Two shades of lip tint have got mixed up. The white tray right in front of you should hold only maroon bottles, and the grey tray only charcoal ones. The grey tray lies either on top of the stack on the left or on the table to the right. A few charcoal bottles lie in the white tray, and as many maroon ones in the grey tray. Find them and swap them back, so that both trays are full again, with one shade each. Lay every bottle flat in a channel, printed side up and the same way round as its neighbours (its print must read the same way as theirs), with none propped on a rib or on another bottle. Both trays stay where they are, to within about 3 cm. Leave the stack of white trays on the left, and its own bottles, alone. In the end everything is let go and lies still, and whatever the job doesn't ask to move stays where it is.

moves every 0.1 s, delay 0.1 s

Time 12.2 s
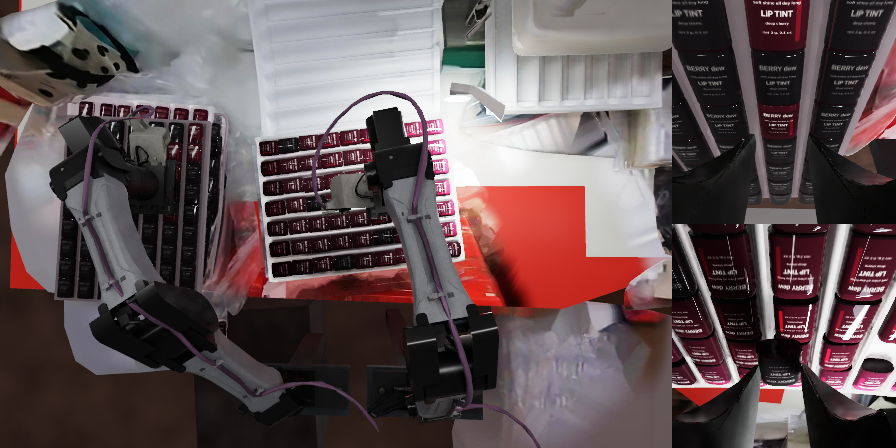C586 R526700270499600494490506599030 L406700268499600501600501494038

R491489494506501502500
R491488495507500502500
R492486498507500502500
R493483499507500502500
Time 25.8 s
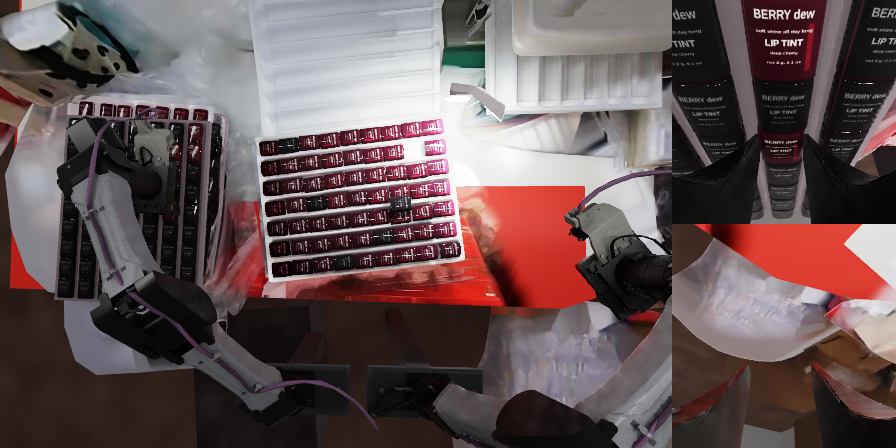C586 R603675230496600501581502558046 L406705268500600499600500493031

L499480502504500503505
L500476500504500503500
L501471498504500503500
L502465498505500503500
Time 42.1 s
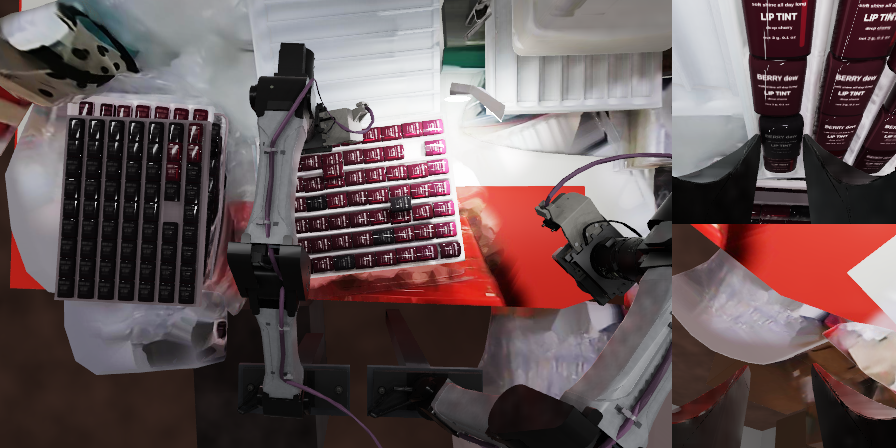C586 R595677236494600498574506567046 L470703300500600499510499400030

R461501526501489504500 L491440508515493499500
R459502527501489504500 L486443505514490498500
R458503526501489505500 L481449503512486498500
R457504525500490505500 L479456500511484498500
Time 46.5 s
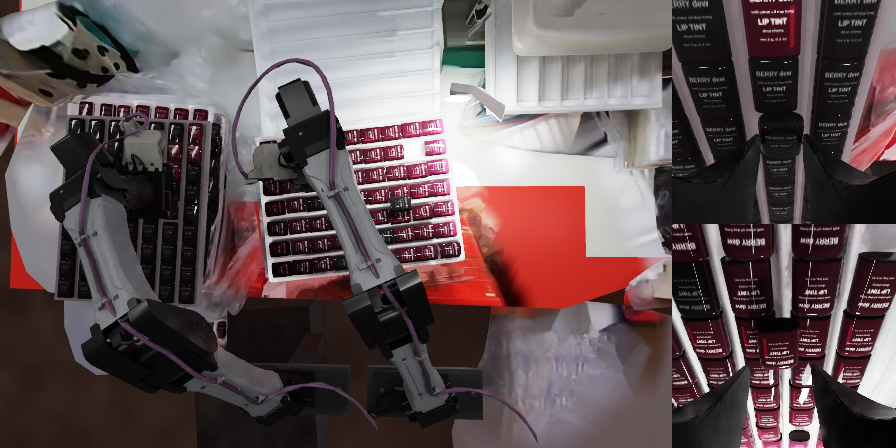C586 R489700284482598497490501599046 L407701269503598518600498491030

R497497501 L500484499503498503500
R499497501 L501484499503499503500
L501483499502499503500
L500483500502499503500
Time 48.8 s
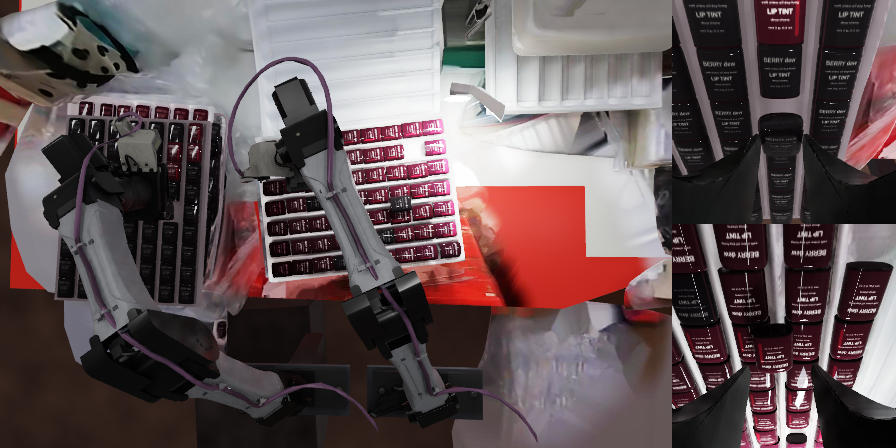C586 R488699284480598499490499600046 L406696268501598519600500493030

R500508493497500499500 L507486509493500503500
R500508494497500499500 L505508506492500502500
R500508494 L501527499488499499500
R500507494 L499531495489499498500
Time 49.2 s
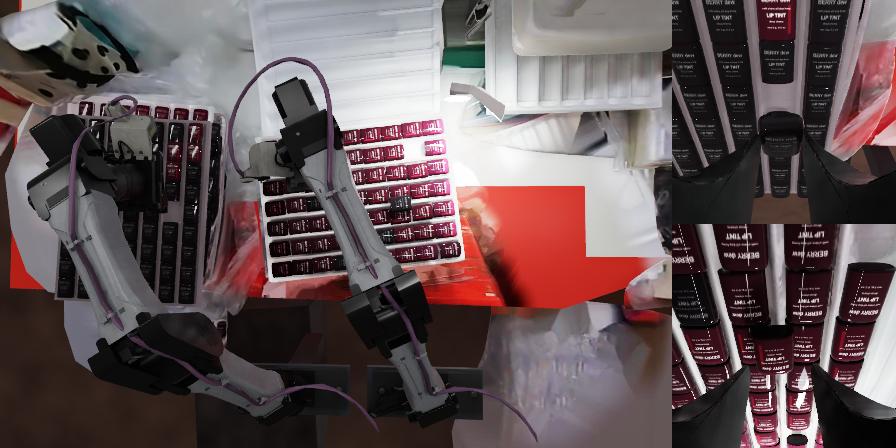C586 R488699284480598498490500600046 L408687271498599516600503493030

R500510494497500499500 L497528496492500499500
R501512493496500498500 L496522497495500499500
R501514493496500498500 L496521497496500499500
R500514494497500498500 L495523497496500499500
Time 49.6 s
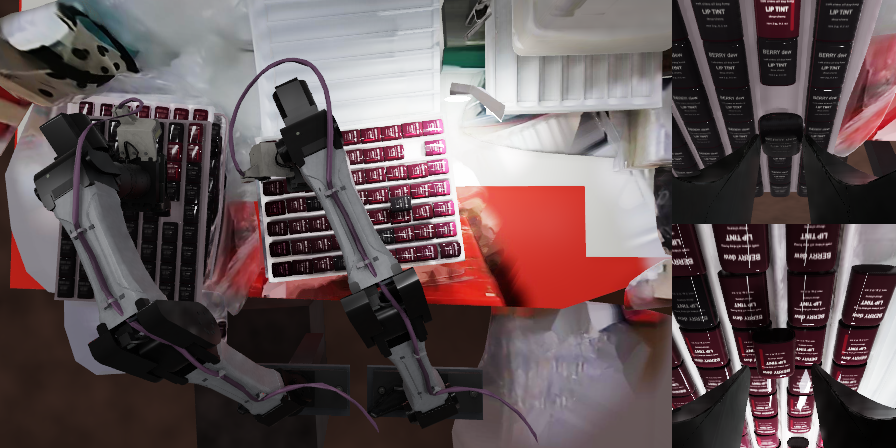C586 R488701284481598497490501600046 L407691270498599511600503493030

R500510495 L497523497496500499500
R500509495 L498522495495500498500
R500510495 L499522494495500498500
R500508496 L499522494494500497500
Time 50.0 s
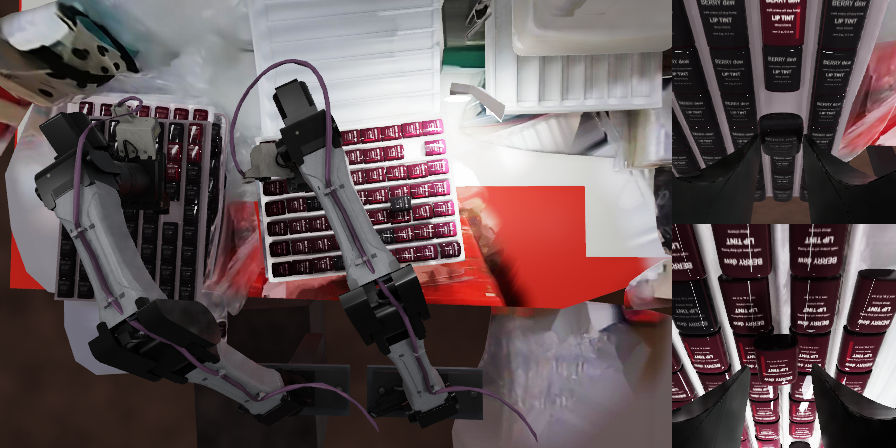C586 R488702284481598496490502600046 L407691271497599512600504493030

R500505496 L499521493494500497500
R500504497 L499521494495500498500
R500503497 L499515495496501498500
R499502498 L499508495
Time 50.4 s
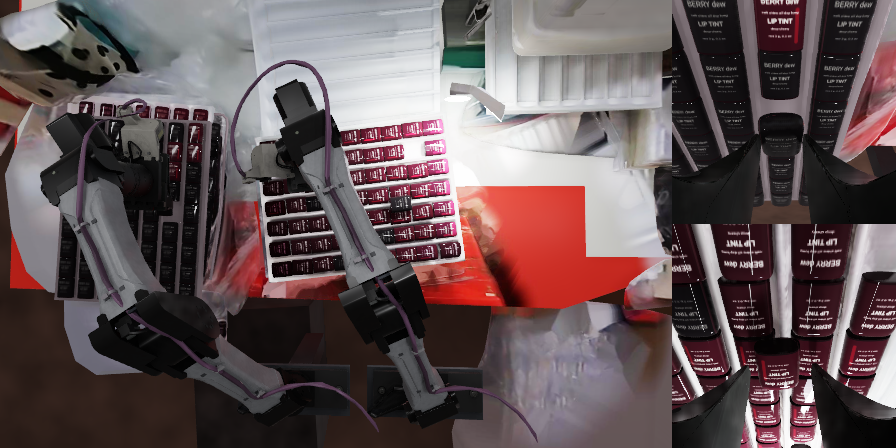C586 R488703284482598495491503599046 L406695271499600509600502493030

R499502498 L500506496
R500502498 L501504497
R500502498 L502503498
R500502498 L502503498
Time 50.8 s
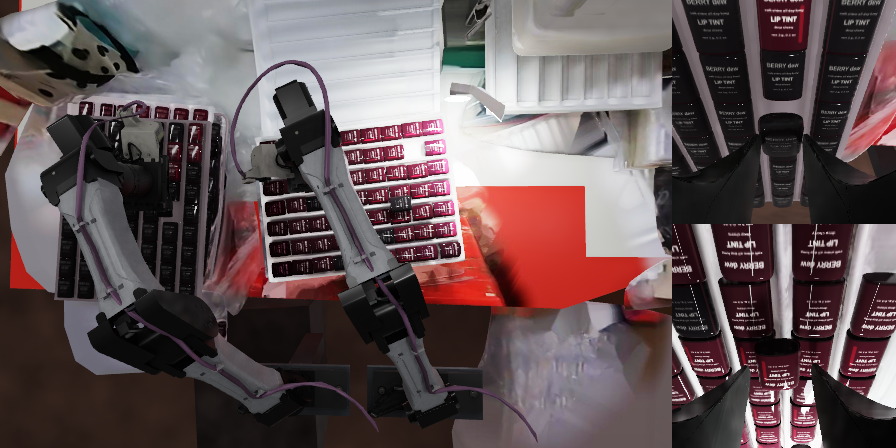C586 R488703284482598495490503599046 L406696270499600508600501493030

R501502498 L502503498
R501502498 L501502499
R502502498
R502502498
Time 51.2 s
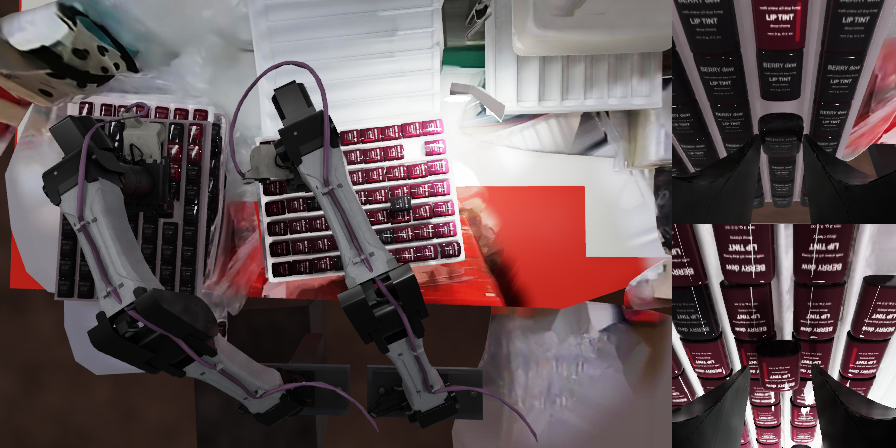C586 R488703283482598495490503599046 L406697270500600507600501493030

R501502498
R501501498
hold
hold
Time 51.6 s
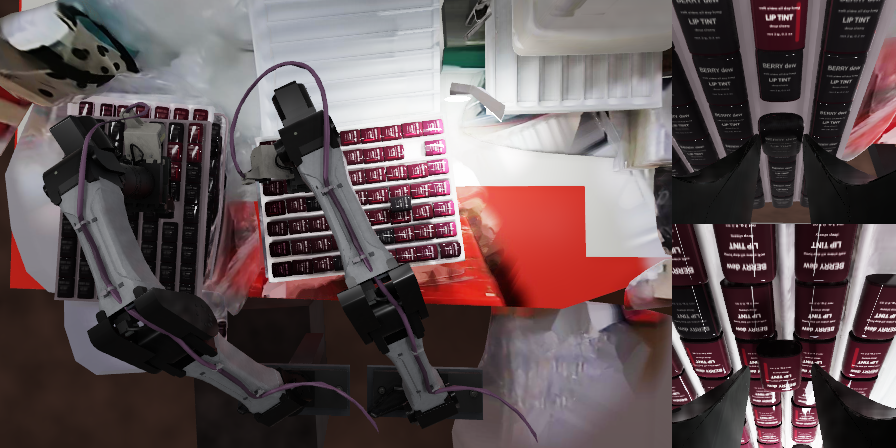C586 R488704283482598495490504599046 L406697270500600507600501493030

hold
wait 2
R500500500500500501495
R500499500501500501495
R499499501501500501490
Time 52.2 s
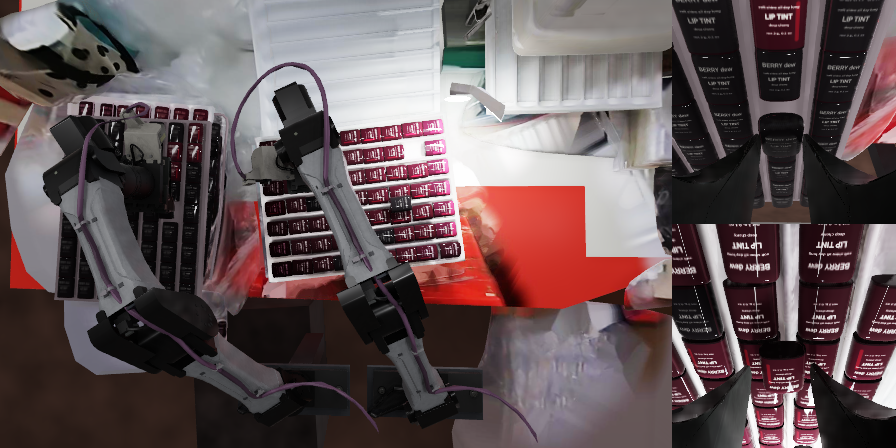C586 R488704282483598494490505599042 L406697270500600507600501493030

R499496502501500501490
R499496502501500501490
R499496502501500501490
R499496502501500501490
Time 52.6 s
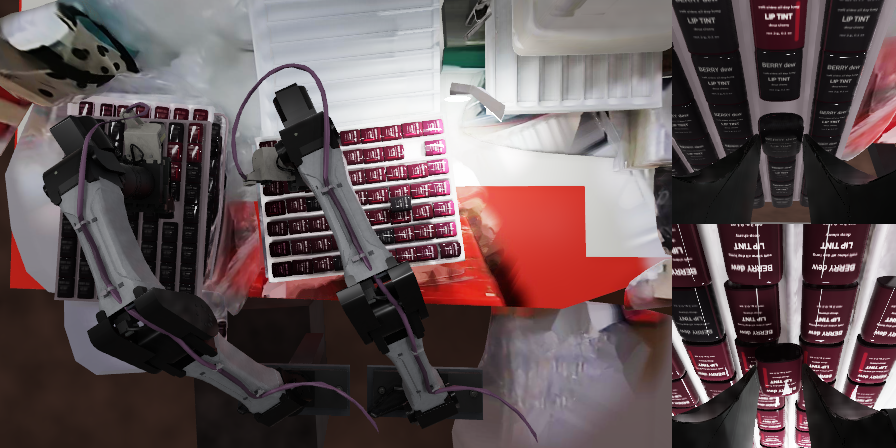C586 R488705282483598493490505599031 L406697270500600507600501493030

R499496502501500501495
R499496502501500501495
R499496502501500501495
R499496502501500501505
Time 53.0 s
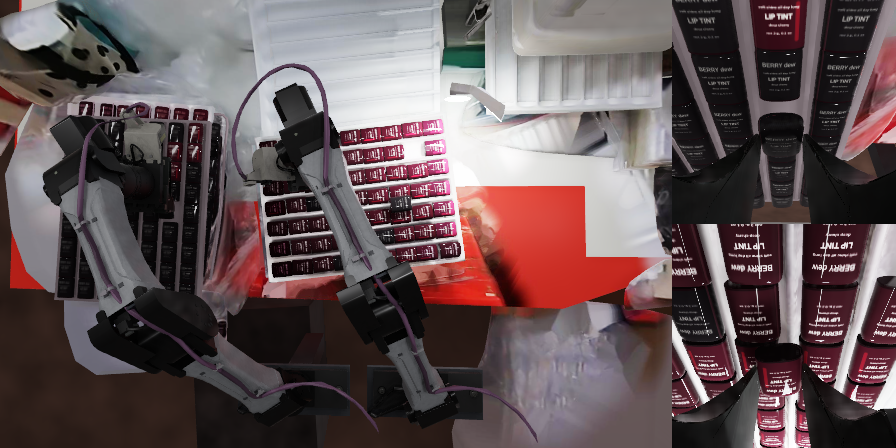C586 R488705282483598493490505599030 L406697270500600507600501493030

R499496502
R499496502
R499496502
R499497502
R499497502
R499497502
R499497502
R500497502
R500498501
hold
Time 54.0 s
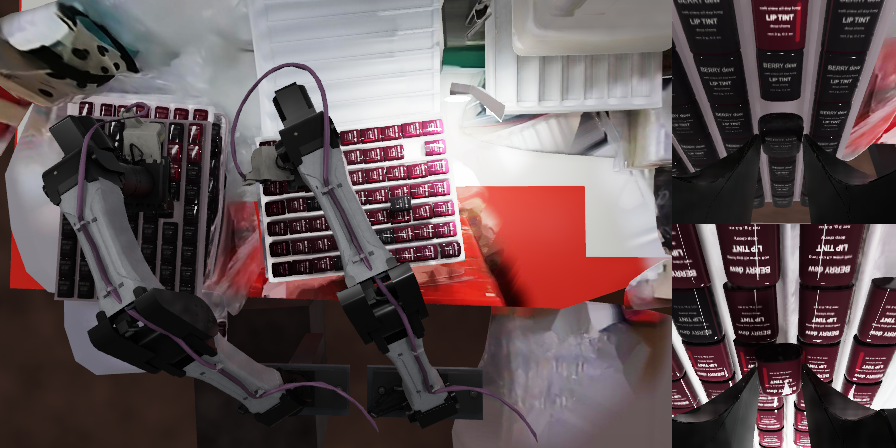C586 R488704283482598494490504599030 L406697270500600507600501493030

hold
R500489502503499501508 L500503499
R499479503505500502500 L500506498499499500500
R500476502505500502500 L500510498498499499500
R501478499503500501500 L500513498
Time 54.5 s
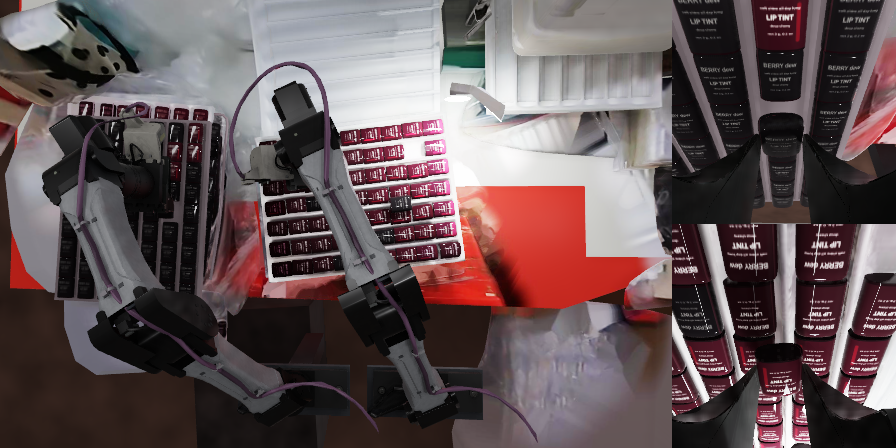C586 R487701283481598496490502600031 L406697270500600507600501493030

R501483498502499501500 L499511499
R501485498502499501500 L499505500500500500500
R500481501504500502500
R498476503505500502500 L499500500
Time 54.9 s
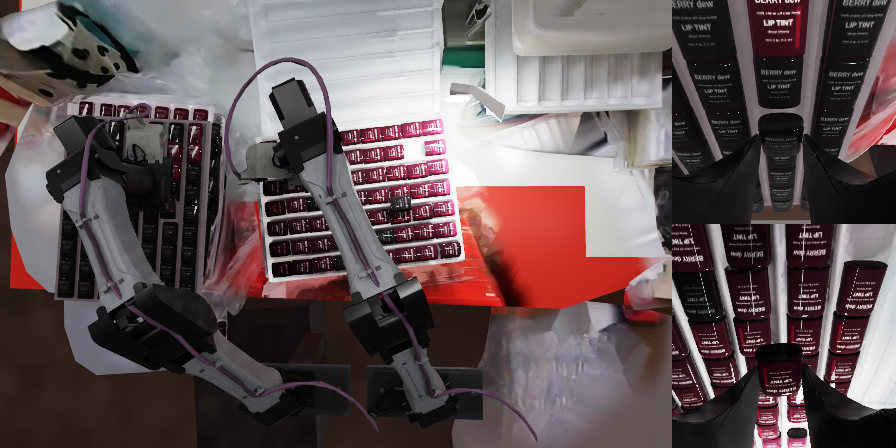C586 R487696284479598500490497600031 L406699270501600506600500493030

R510478507506500500500
R522482510506500498500
R535491512505500496500
R547499515504500493500
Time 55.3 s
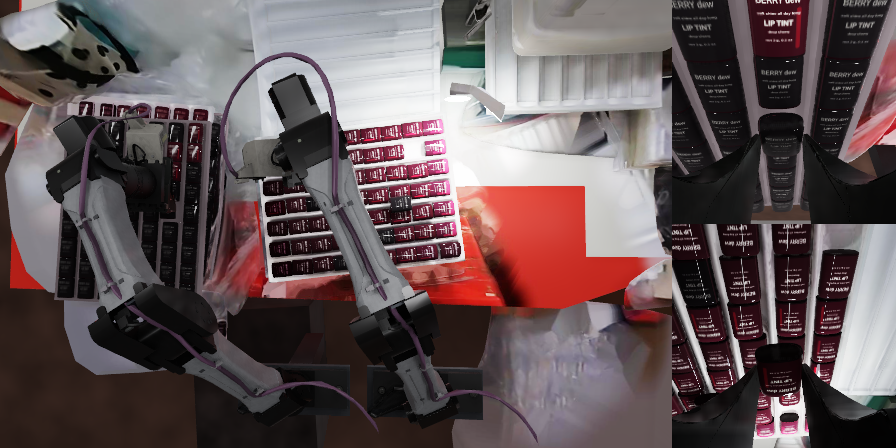C586 R489688286477597506490491599031 L406699270501600506600500493030

R546506513503500492500
R546510508502499491500
R547510505501499490500
R548507504502499490500
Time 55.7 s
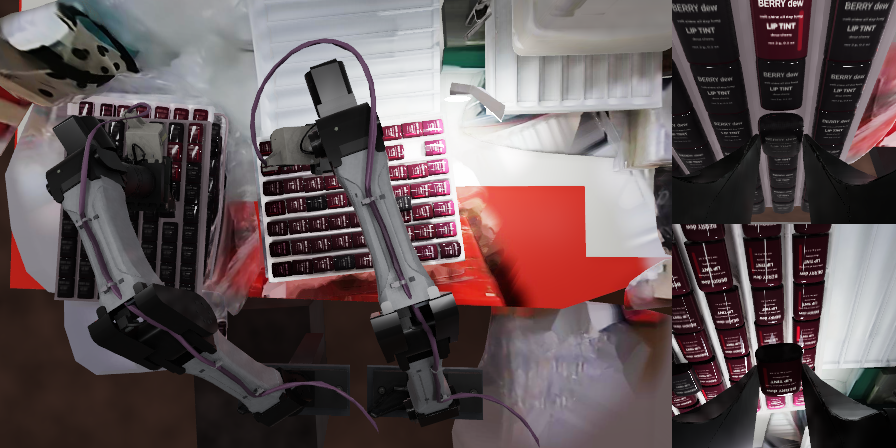C586 R501688291481598512491487599031 L406699270500600507600500493030

R551507504502499490500
R552508502501499490500
R551510500500499489500
R550515498499498489500
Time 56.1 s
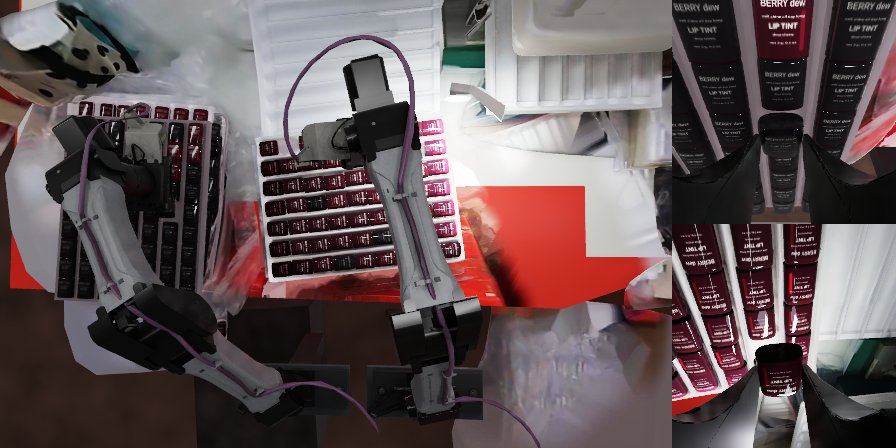C586 R516688294487598516491483598031 L406699270500600507600500493030

R548519496498498489500
R544520494497498490500
R532516493497499491500
R517519493497499493500 L500498500
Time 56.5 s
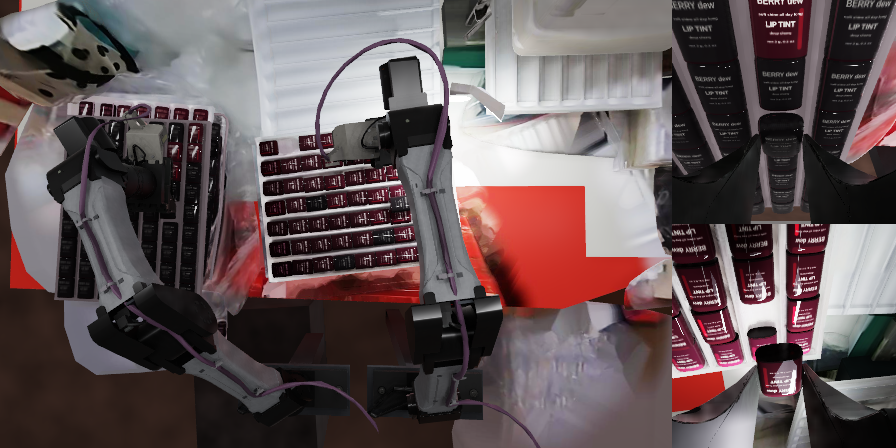C586 R528692295493598516490483598031 L406700270501600506600500493030

R506521494497499495500 L500498500
R502524492496499496500 L500498500
R502524491495499496500 L500498501
R502525490494499496500 L500498501
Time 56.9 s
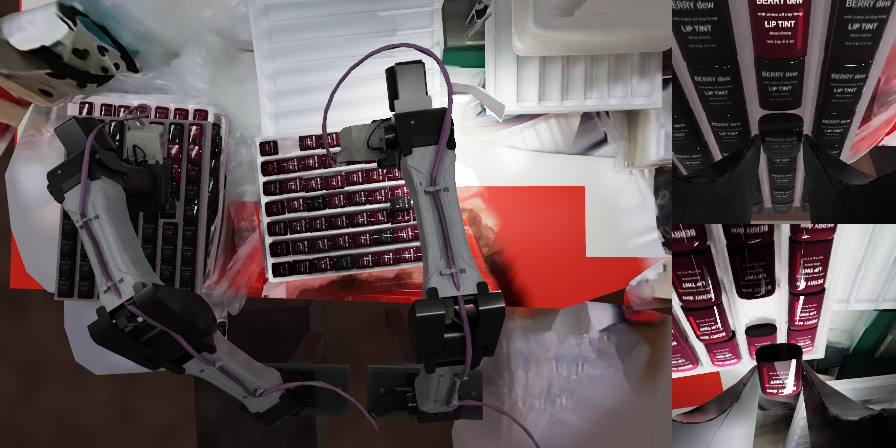C586 R530695296496598517489482598031 L406700270501600506600500493030

R502523491494499497500 L500498501
R501524491494499497500 L500498501
R500527490494499497500 L500498501
R499530490493499496500 L499498501
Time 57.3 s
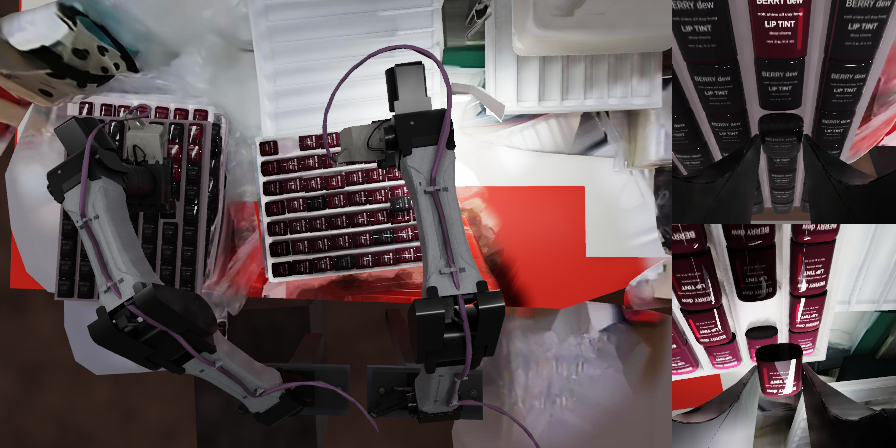C586 R530695296496598518489482598031 L406700270501600506600500493030

R498531489492499496500 L500498501
R498530489493499497500 L500498501
R500530490493500497500 L500498501
R501529488492500497500 L499498501
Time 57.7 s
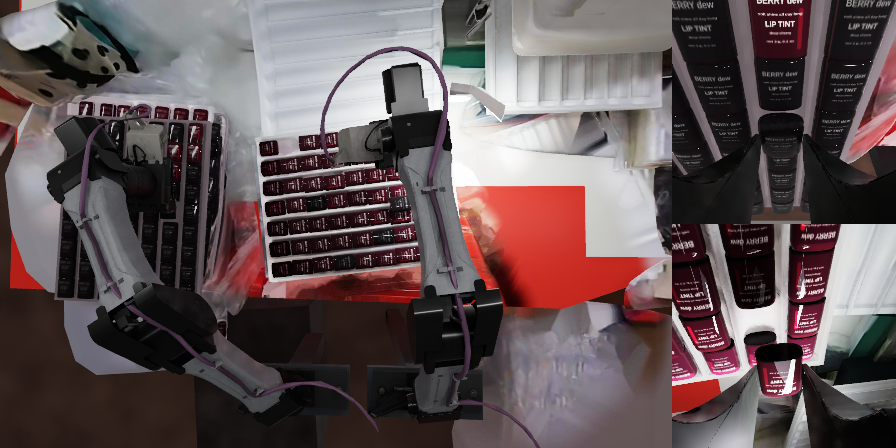C586 R529696296495598518488481598031 L406700270501600506600500493030

R502528489492500496500 L499498501
R502528489492500496500 L500498501
R502528489492500496500
R501524489493500497500 L500498501
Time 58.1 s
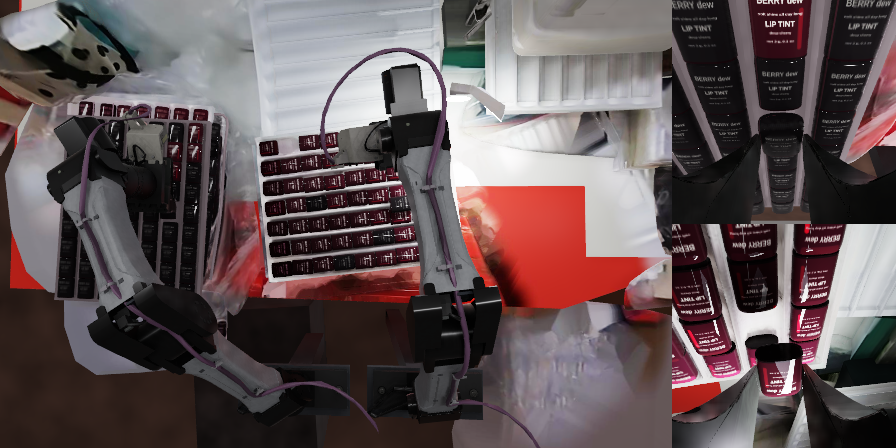C586 R530698296496599516488483598031 L406700270501600506600500493030

R501515493496500498500
R501505497 L500498501
L499498501
L499498501
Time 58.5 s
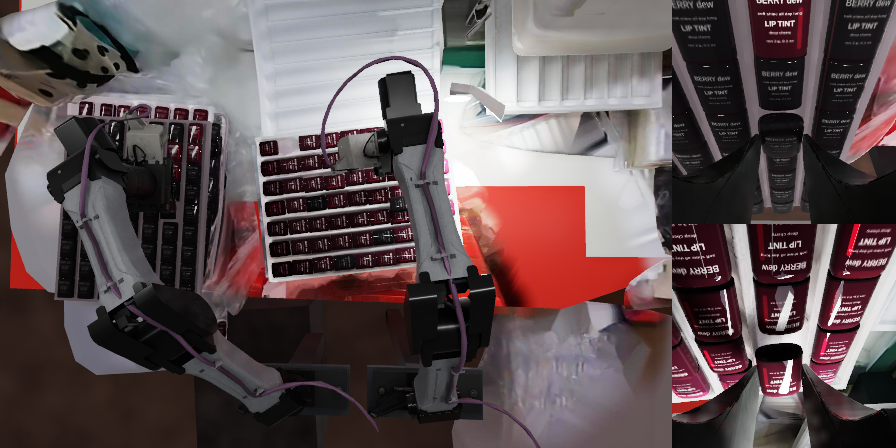C586 R530704293499599511487489599031 L406700270501600506600500493030

L499498501
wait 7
R496499502 L500501497499500500500
R493499503502501501500 L501502494498500499500
R492499503 L501502492497500498500
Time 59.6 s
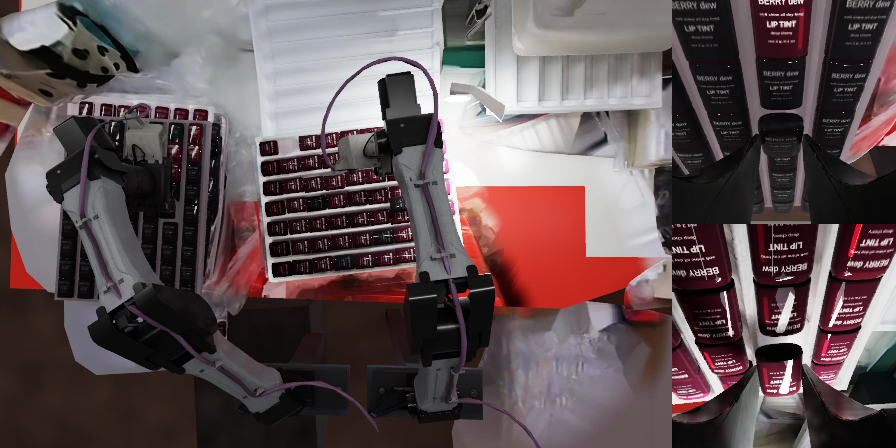C586 R530704293499599512488488599031 L406699270500600506600500493030

R492499501 L500502491497500498500
R493500499 L499503494
R493500499 L498503496
R495504499499500500500 L499506498
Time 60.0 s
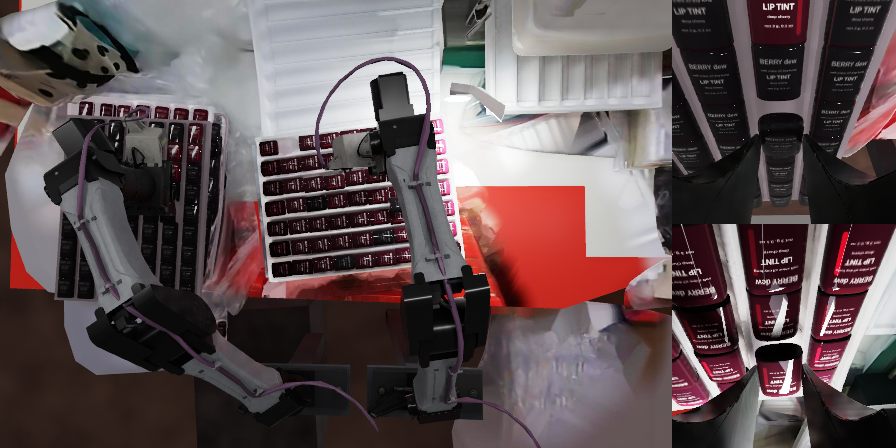C586 R527704294498599513488487598031 L406699268502600504600498494030

R497508499498500500500 L500508498
R499511498 L500510499
R500513498497500500500 L500511498
R500514497496500500500 L501511497497501499500
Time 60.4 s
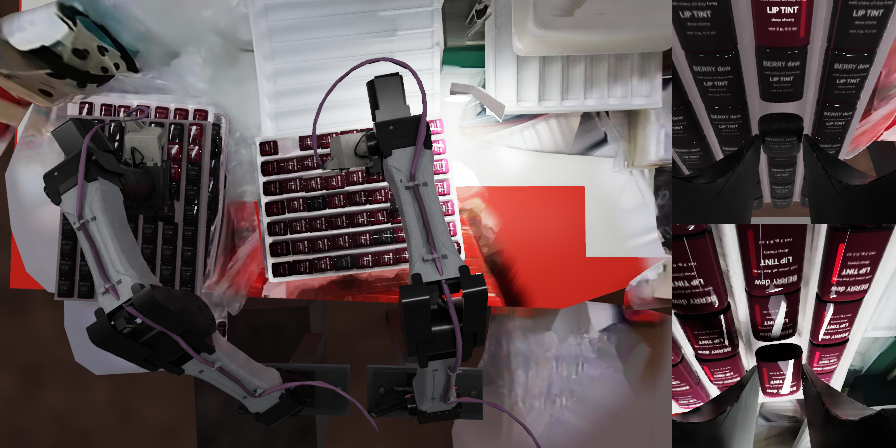C586 R526704294498599513488487598031 L406699268501600505600499494030

R502511499497500500500 L501513496497501498500
R504506500 L501515497497501498500
R505503501499501500500 L502516497497501498500
R505502501 L501516497497501498500
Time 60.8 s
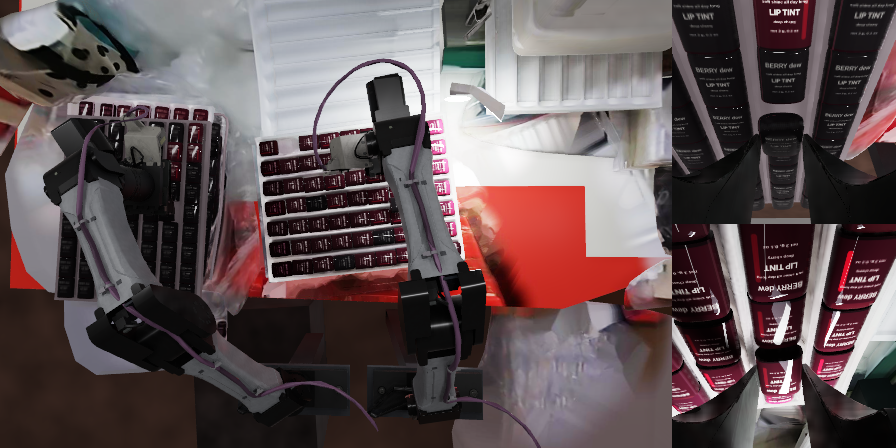C586 R526706293498599512488488599031 L405699269501600505600499493030

R505503501 L501516497497501498500
R504503501 L501516497497501498500
R504502501 L501516497497501498500
R504503501 L501516497496500498500
R504503501 L502516496496500498500
R503502501 L502515496497500498500
R502502501 L502511497
R502500502 L502506497
R502498503 L502505496
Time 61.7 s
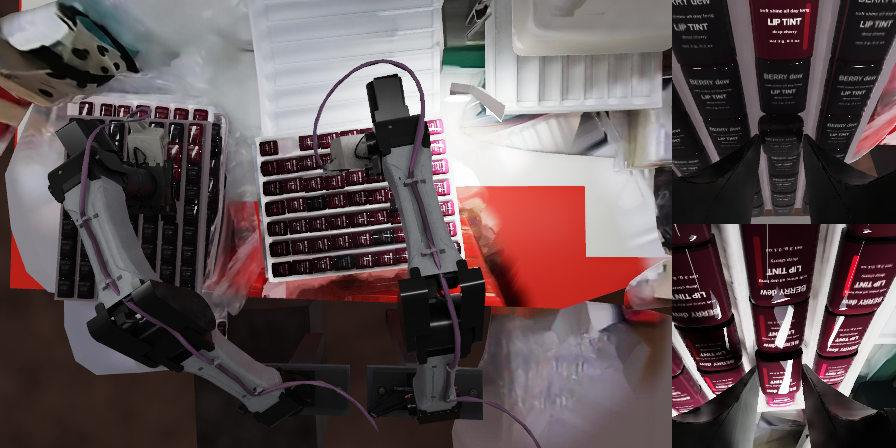C586 R526707293499599511488489599031 L405702269502600504600499493030

R502498503 L501504497
R502498503 L501503497
R501498502 L501501498
R500498502 L501501498
